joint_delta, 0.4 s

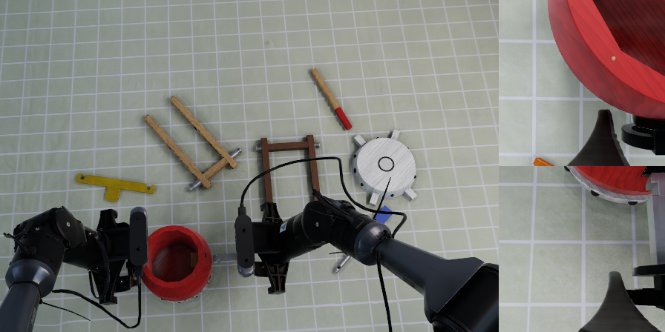R joints 42 104 -61 43 36 -83, 241 31 47, -2 50 -86, 100 4 0, 36. L joints 1 83 -44 -24 55 103, 233 222 67, 1 -34 -94, -100 -3 0, 55. Camera -5 42 1074, 37 -2 -93, -4 -100 0

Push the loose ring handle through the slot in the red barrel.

R511509485493500516464 L494501500500497493501
